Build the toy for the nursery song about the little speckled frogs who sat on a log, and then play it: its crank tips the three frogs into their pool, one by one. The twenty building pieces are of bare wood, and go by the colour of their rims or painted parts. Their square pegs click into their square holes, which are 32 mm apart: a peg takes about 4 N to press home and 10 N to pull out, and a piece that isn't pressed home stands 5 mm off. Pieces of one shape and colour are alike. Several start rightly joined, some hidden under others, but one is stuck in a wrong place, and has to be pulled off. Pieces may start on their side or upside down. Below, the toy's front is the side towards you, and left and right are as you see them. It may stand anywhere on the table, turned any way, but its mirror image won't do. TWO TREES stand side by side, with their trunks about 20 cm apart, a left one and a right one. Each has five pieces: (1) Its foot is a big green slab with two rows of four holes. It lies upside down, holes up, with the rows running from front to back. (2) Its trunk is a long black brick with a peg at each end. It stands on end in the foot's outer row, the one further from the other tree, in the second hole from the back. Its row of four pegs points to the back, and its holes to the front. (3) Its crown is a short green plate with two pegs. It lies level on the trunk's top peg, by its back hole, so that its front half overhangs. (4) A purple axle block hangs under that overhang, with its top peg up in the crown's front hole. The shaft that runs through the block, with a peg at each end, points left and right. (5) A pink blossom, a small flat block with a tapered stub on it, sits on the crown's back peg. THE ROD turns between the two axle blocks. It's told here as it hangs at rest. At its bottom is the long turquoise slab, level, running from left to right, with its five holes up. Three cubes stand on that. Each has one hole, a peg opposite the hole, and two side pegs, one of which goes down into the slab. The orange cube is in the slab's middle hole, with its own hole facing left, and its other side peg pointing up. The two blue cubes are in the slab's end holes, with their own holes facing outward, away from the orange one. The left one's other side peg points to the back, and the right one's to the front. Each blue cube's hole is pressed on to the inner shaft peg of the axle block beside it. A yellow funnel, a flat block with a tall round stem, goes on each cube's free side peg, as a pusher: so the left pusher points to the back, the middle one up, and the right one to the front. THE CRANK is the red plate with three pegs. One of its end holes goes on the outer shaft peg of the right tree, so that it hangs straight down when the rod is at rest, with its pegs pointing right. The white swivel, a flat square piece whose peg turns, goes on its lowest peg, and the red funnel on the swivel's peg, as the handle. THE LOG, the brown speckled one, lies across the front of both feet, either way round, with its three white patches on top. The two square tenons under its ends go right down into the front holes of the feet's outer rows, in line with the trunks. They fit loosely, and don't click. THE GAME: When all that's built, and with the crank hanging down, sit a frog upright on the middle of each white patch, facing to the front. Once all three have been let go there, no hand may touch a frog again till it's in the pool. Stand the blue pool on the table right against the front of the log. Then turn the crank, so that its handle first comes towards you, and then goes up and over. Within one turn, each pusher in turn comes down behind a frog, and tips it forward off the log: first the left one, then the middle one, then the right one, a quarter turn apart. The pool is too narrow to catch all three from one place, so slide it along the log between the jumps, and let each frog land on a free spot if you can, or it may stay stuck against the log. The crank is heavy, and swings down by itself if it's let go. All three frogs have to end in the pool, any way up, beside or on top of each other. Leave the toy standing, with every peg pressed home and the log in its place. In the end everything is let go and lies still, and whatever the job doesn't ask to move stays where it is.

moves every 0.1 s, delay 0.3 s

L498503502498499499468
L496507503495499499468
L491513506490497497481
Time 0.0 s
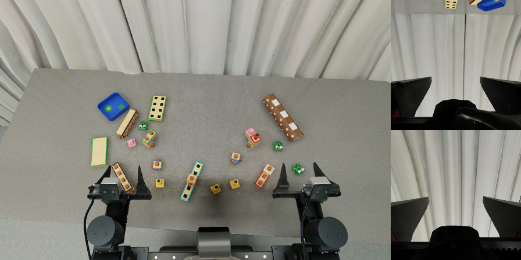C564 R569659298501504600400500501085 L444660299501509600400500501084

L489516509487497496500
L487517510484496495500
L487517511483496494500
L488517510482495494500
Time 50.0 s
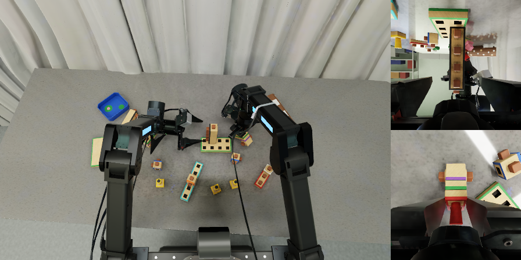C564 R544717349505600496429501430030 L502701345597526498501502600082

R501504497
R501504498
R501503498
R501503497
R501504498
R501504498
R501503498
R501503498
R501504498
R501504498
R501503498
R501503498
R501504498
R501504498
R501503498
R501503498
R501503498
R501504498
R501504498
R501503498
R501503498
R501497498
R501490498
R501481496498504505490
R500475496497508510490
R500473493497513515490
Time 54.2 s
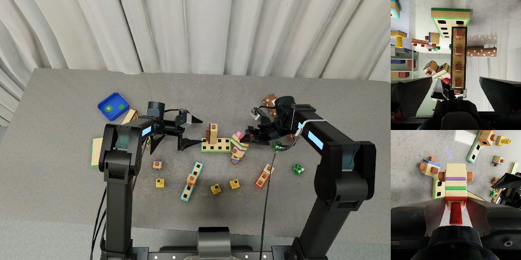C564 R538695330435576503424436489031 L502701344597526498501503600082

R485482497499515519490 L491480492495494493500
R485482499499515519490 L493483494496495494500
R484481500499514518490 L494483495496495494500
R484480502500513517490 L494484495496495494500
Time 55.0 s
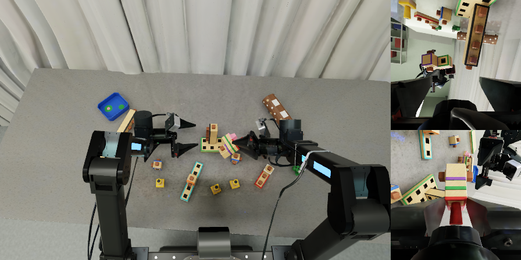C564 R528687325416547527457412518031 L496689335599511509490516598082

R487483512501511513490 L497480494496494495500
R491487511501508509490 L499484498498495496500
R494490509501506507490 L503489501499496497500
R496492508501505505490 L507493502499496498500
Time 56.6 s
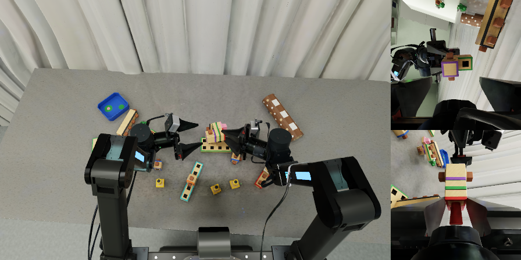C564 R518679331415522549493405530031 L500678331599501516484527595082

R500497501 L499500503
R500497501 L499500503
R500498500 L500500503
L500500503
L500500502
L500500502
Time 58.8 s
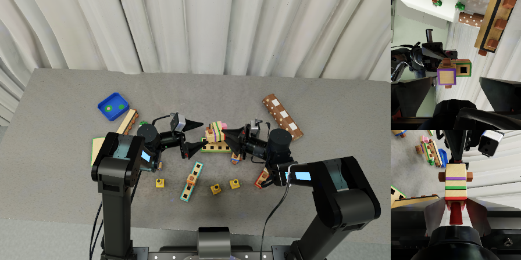C564 R518678332416521549493404529031 L505680333598500519482528594082

L509501502
L509501502
L508501502
L507501502
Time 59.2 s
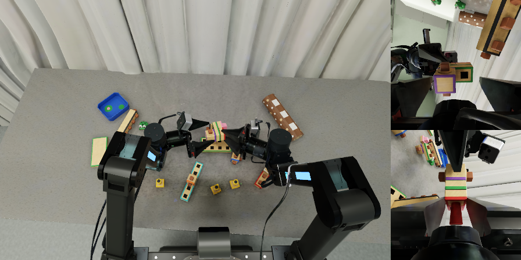C564 R518678332416521549493404529031 L510680334598500519482528594082

L507501502
L507501502
L504501502
hold
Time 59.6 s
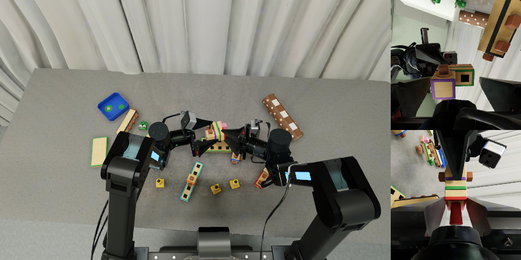C564 R518678332416521549493404529031 L513680335598500519482528594082

L500501500500500500460
L500501500500500500460
L500500500500500500460
L499500501500500500460
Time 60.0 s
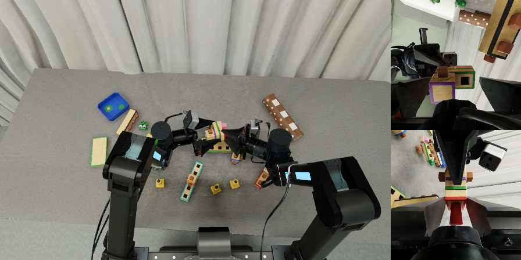C564 R518678332416521549493404529031 L515680335598500519482528594076

L499500501500500500460
L499500501500500500460
hold
hold
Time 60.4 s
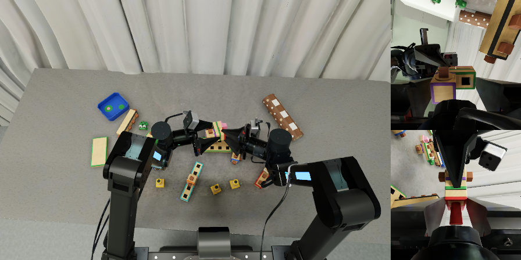C564 R518678332416521550493404529031 L515680335598500519482528594063

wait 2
R502500502500501500490 L499501500
R504500504500502499490 L498501500
R506500506501504499490 L497501501499499500490
R509501509501505499490 L495501501
R512501511501507498490 L494501501
R514501513501508498490 L493502502
R516501515501509498490 L492502503
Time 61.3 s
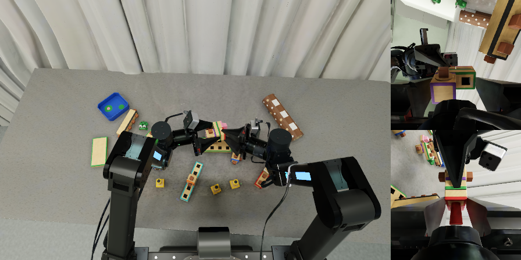C564 R518678332416521550493404529031 L515680335598500518482528594063

R518502516501511497490 L492501503
R519502517501511497490 L491502503499498500490
R520503518501512497490 L490503503
R522503520501513497490 L490503503
R524503521501514497490 L489503504
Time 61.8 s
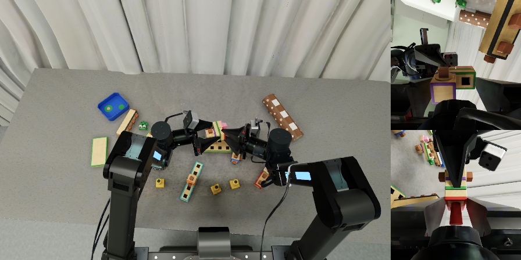C564 R518678332416521550493404528030 L515680335598500518482528594063

R525503523501515496490 L489503504
R526503524502516496490 L488503504499497501490
R528504525502517496490 L487503504498497501490
R530503527502518496490 L487503504
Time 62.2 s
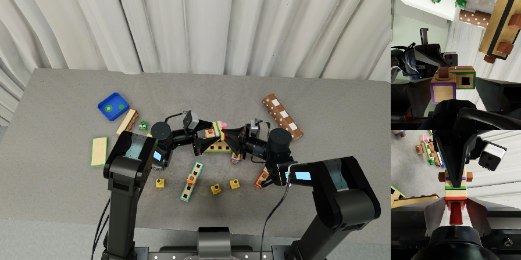C564 R518678332416521550493404529030 L515680335598499519482528594063

R530503527502518496490 L487503504
R530503526502518496490 L488503504
R517501516501511497490 L496501499
R503503503 L502499496
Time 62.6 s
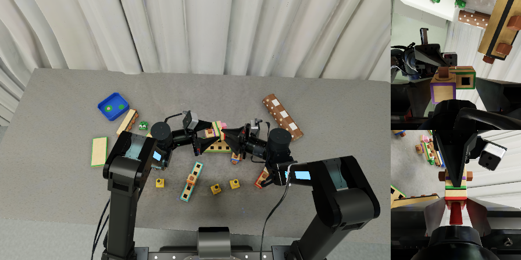C564 R520679334418521553493404528030 L513681336598500521480529593063

R502503502 L501499498
R502503502
R502503502
R502503502
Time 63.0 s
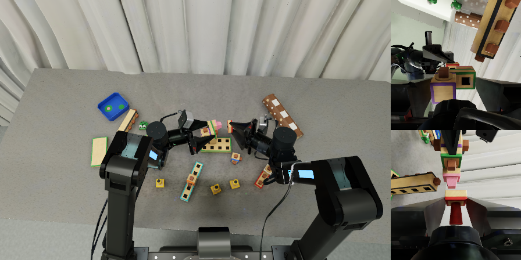C564 R525679339425522562494404527030 L511681337597501522479531593063

R502503502
R502503502
R502503502
R502503502
R502502501
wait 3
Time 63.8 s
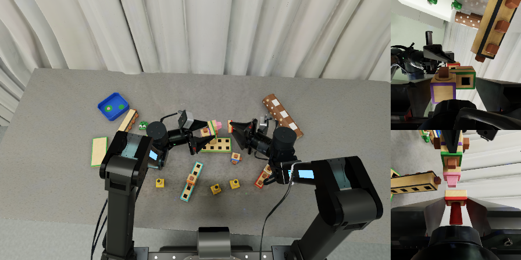C564 R525679339426523563494404528030 L511681337598501522479530593063

hold
R505501501501500499490 L497499499501499500490
R510501501502499497490 L494498498502498501490
R518503499505495493490 L495494498505495502490
R521505495507491490490 L497491499508492503490
R521508490509489487490 L502490500510488504490
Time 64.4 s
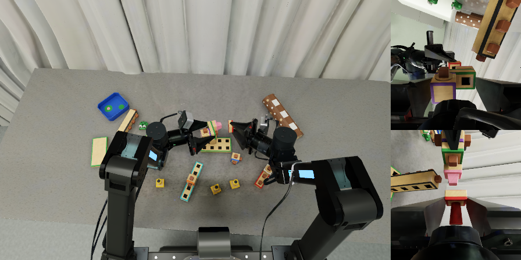C564 R527679340426524563493404527030 L510681336598501522479530593063

R519510487510488485490 L506490501512487504490
R517511486510487484490 L508490501512487504490
R516511486510487484490 L507490502511486504490
R515511485511487484490 L506491503510488504490
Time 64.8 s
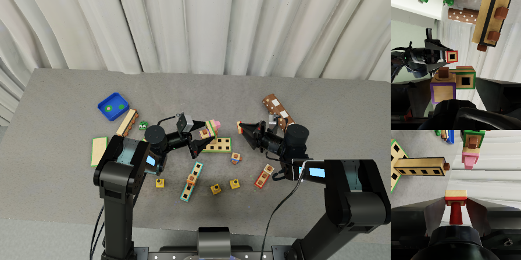C564 R535682338424528559478404518030 L510677334595502532469519593063

R514511484511487484490 L505492503508490503490
R513511485511487484490 L503494503506493502490
R513511485510487485490 L502496502504494502490
R512511485510487485490 L501498502502496501490
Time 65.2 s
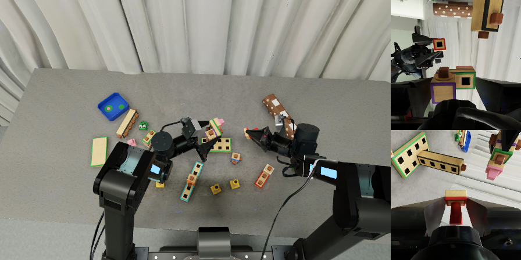C564 R542686334423536552458409501030 L513674334589501545455504589063

R512510485511487485490 L500499502
R512510485511487485490 L499501502
R513510486511487484490
R513511486510487484490
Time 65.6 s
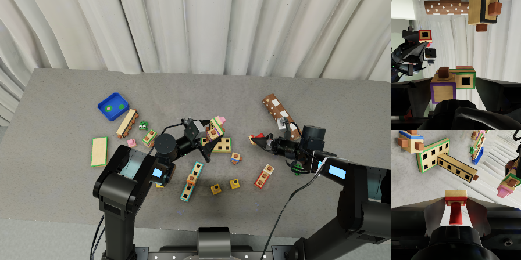C564 R548690329424546545441422480030 L514672334587501550450499587063

R513511486510488484490
R513511486510488485490
R513511486511488485490
R513512486511488485490
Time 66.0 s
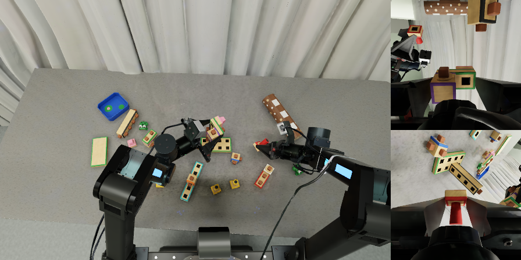C564 R552694325427554541432437463030 L514672335587501550450499587063

R513513486510488485490
R513514486510488485490
R513514485510488485490
R513516486510488485490
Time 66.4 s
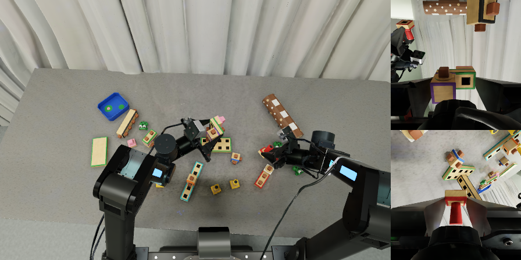C564 R558698320432562539429457445030 L514672335586501551449499586063

R514517486510488485490
R512518489509489486490
R509517491508491489490
R506514494506493492490
